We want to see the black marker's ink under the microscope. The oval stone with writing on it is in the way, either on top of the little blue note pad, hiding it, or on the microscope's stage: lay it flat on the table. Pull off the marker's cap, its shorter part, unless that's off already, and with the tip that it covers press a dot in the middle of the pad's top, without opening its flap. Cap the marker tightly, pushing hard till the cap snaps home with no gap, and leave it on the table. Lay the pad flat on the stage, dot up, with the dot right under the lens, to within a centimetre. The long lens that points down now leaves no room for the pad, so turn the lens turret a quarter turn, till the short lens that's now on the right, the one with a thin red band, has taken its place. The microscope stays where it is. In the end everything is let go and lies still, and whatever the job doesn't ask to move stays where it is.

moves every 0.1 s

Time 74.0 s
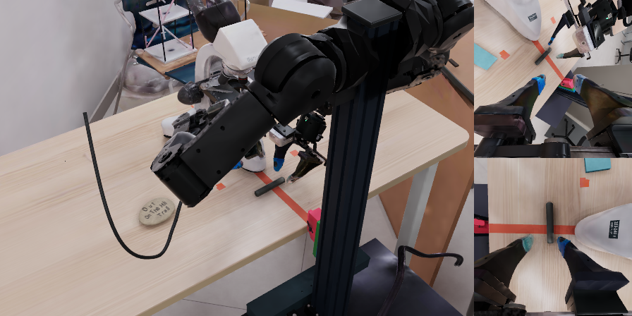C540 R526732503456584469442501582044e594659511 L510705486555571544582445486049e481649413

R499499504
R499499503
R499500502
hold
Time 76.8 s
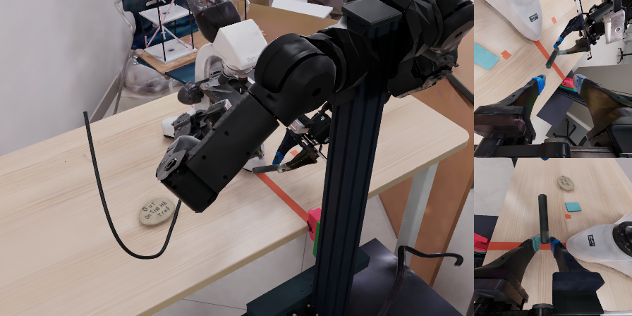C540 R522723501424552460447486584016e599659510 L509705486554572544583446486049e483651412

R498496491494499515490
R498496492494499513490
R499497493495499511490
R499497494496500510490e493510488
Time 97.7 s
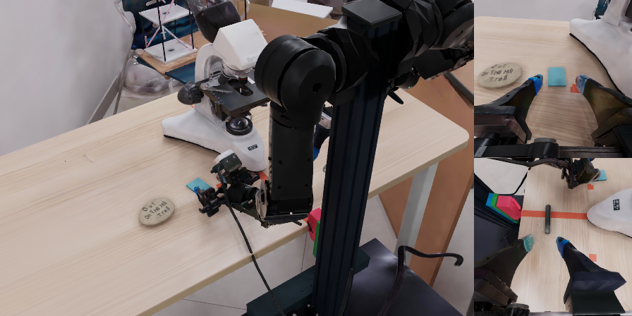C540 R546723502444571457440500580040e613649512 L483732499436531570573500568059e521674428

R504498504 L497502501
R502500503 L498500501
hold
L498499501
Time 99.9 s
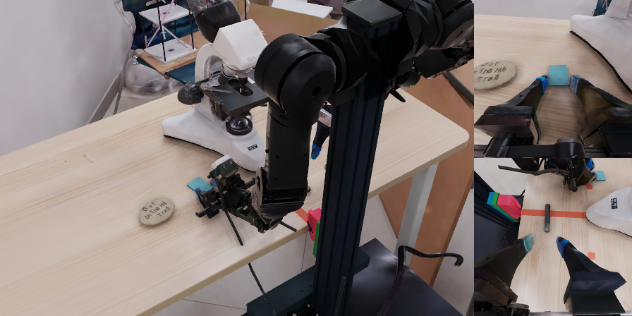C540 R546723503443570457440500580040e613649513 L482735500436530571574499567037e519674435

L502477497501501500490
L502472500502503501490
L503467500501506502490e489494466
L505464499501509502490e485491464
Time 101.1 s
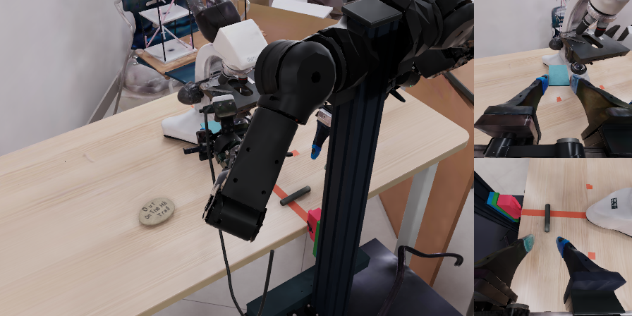C540 R546723503443570457440500580040e613649513 L490690498475530592596499527037e499656400

L518463507501513501490
L520475513501509502490e498501503
L525490520501505500490e510519512
L526496526503502499490
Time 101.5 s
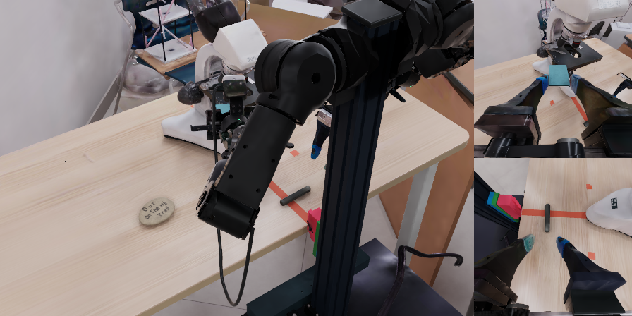C540 R546723503443570457440500580040e613649513 L498683503485530594599501516037e497656401

L526501527
L521502523
L518502519
L510500512
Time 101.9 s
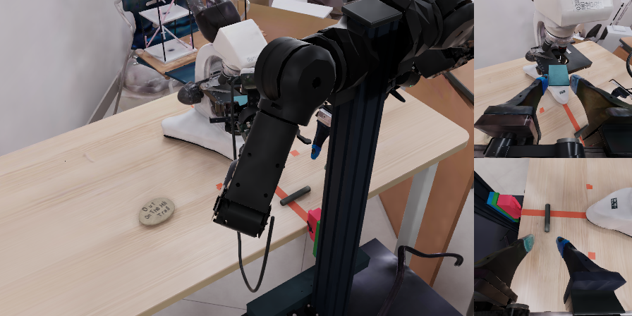C540 R546723503443570457440500580040e613649513 L505685510485529594599499516037e502663408

L508500509
L507500509
L509500510
L508500508
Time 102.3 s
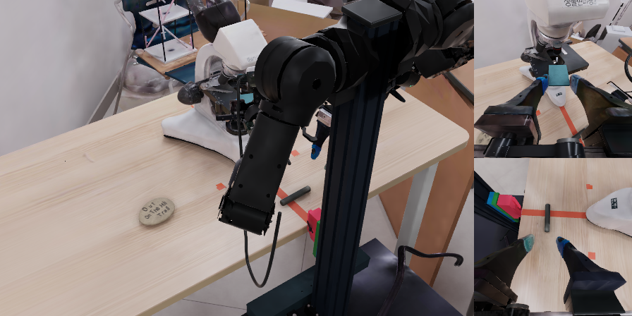C540 R546723503443570457440500580040e613649513 L508686514485529594599499516037e504666412

L506499507
L506499506
L505499506
L506499506
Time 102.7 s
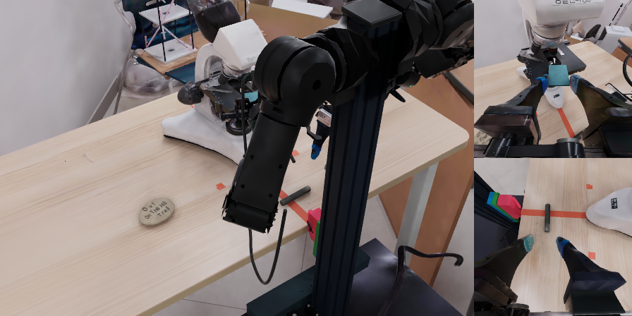C540 R546723503443570457440500580040e613649513 L510686516485529594599499516037e505667414

L504499505
L502498503
L500498501
L500498501
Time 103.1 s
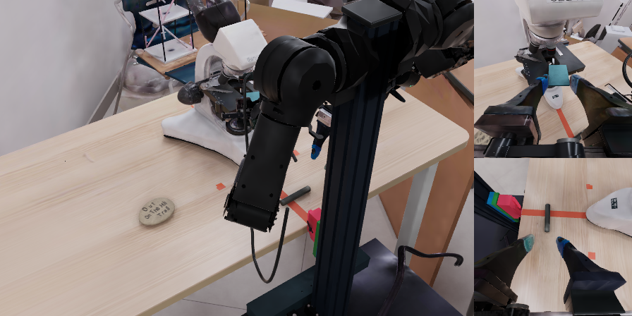C540 R546723503443570457440500580040e613649513 L511687517485529594599499516037e506668415

L500497501
L500497501
L501498500
L501498500
L498500509500495500490
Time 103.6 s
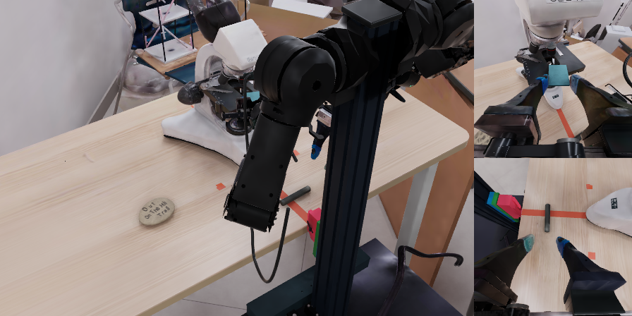C540 R546723503443570457440500580040e613649513 L511687517485529594599499516037e506668415

L495502517500491500490
L495503522500490500490
L494503520500491500490
L496502512500495500490e518506513
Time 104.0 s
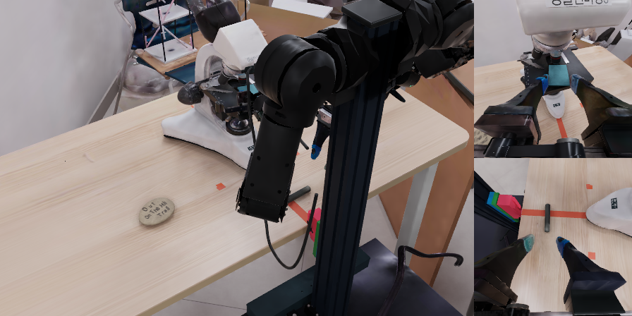C540 R546723503443570457440500580040e613649513 L509687524473529592596500529037e511672423

L496501510500495500490e518505510
L494501509500493499490
L495501510500494499490
L496501506500496500490
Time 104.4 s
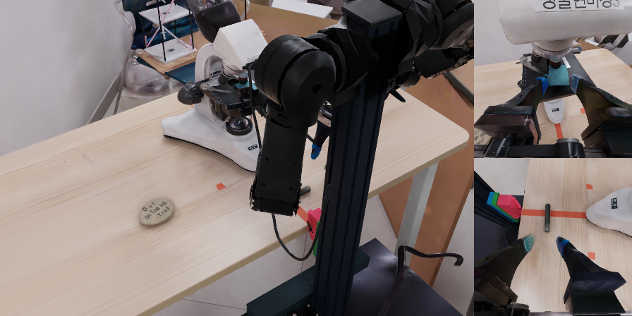C540 R546723503443570457440500580040e613649513 L508687528467528590594499535037e516673428

L496501505499497500490
L496501506499496500490
L495500507500496500490e510501509
L496501507500496500490e511501509
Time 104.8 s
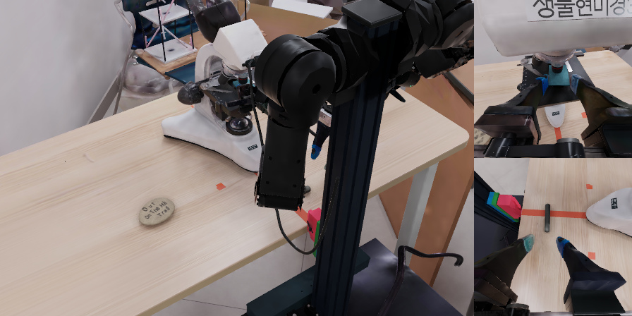C540 R546723503443570457440500580040e613649513 L507687530462529588592500539037e519674431

L496502506500496500490
L498502503
L497500501
L497499500
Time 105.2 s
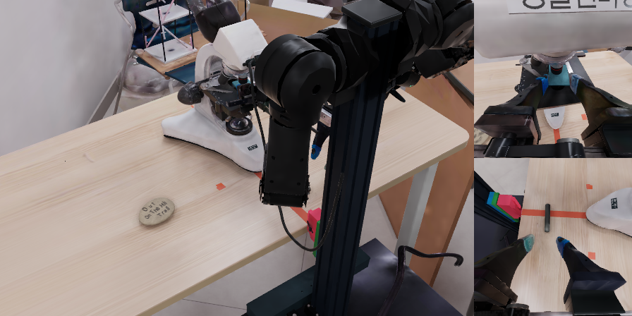C540 R546723503443570457440500580040e613649513 L507688531461529587591500541037e520674432

L498499500
L498499500
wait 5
L499501499
L498503498
L498503498
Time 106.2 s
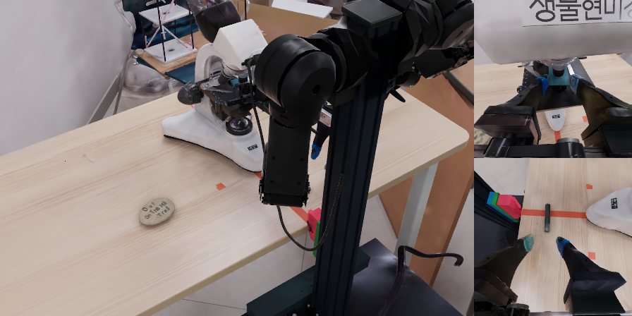C540 R546723503443570457440500580040e613649513 L505687532460528587591500542037e520674432

L500503498
L501502499
L501502499
L501502499
L501503499
L501502499
L501502499
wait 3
L500502500
L500503500
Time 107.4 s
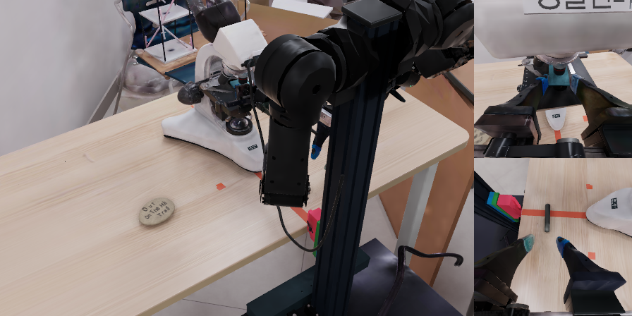C540 R546723503443570457440500580040e613649513 L505688531460528587591500542037e520674432

L500504500
L501504500
L500503500500500500516
L500500500500500499516
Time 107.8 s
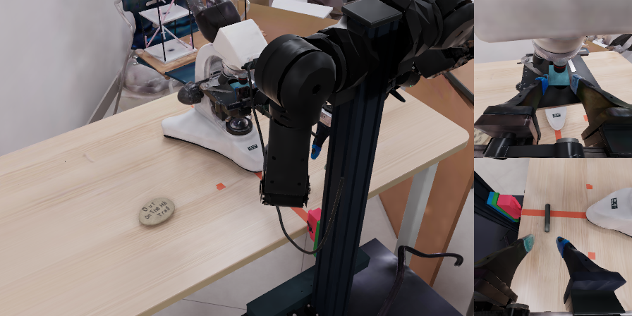C540 R546723503443570457440500580040e613649513 L506689531460528587591500542044e520674432

L500499501500500499514
hold
hold
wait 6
L502496497
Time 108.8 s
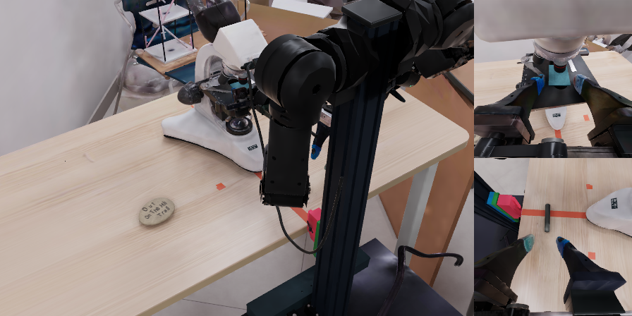C540 R546723503443570457440500580040e613649513 L505689531460529587591500542052e520674431

L504491494500501500500
L509490484501505501500
L513493474501507502500
L507494467500511501500
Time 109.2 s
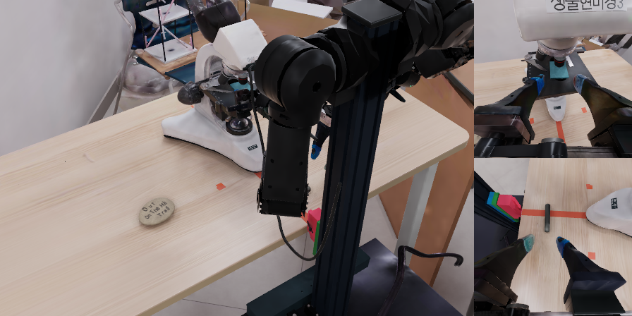C540 R546723503443570457440500580040e613649513 L508687524466530589593499536052e518673424

L500491467501513500500
L493490474502509502500e486488467
L492491479501507502508e490489474
L494492483501507500508
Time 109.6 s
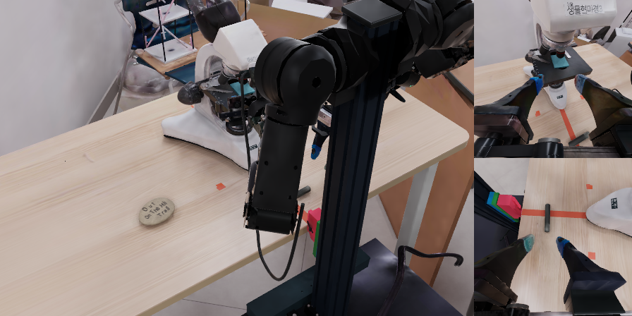C540 R546723503443570457440500580040e613649513 L507684515478530593597499523057e513669412

L491492485501506501505
L493493488501505501500
L495494490501504501500
L496495492501503501500
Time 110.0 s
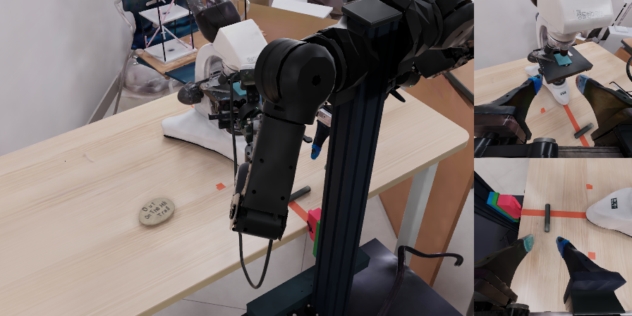C540 R546723503443570457440500580040e613649513 L504683510484530594599500517059e508665407

L497495493501503501500
L497495494502503501500
L497495494502503501500
L497496494501503500500
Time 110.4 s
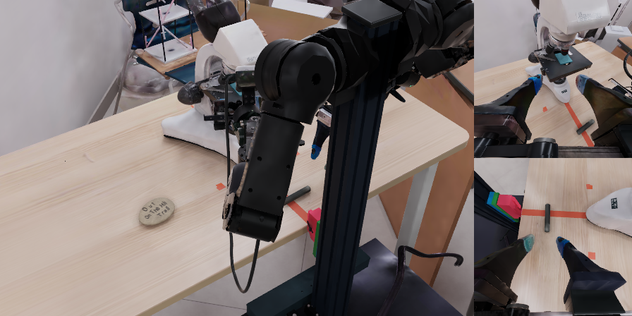C540 R546723503443570457440500580040e613649513 L503682508487529595599500513059e506662404

L499497497
L500497499
L501497500
L501497500
L501498500
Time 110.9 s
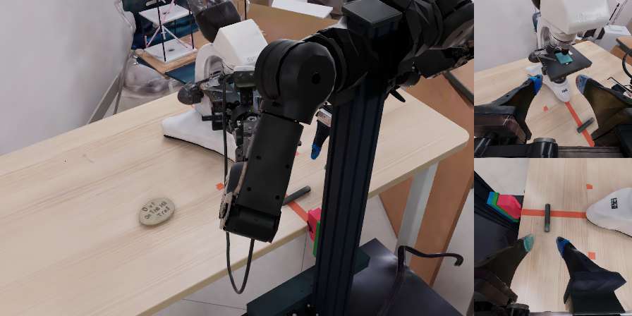C540 R546723503443570457440500580040e613649513 L502681507488529595599500512059e505662404

L501498500
hold
hold
hold
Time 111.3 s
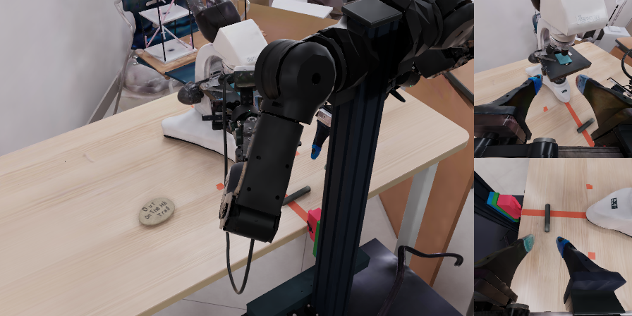C540 R546723503443570457440500580040e613649513 L502681507488529595599500512059e505661404

hold
hold
hold
hold
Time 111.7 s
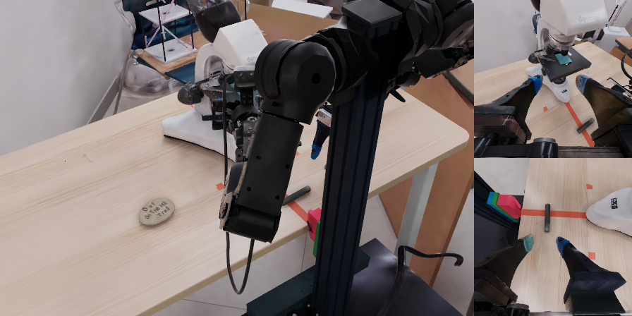C540 R546723503443570457440500580040e613649513 L502681507488528595599500512059e505661404

hold
hold
hold
hold
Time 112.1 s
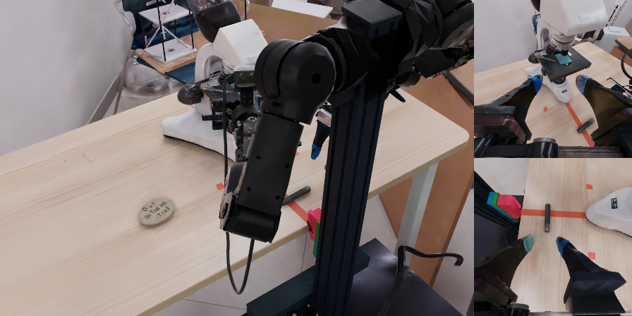C540 R546723503443570457440500580040e613649513 L502681507488528595599500512059e505661404

hold
hold
hold
hold
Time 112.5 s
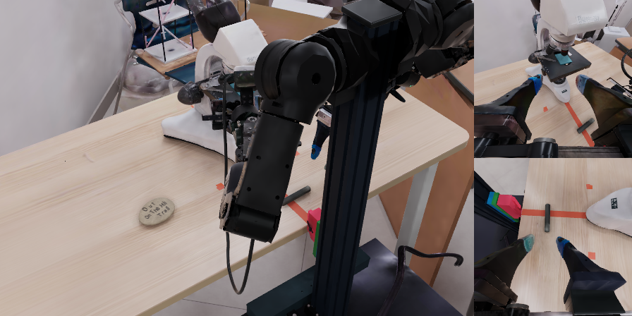C540 R546723503443570457440500580040e613649513 L502681507488528595599500512059e505661404

done
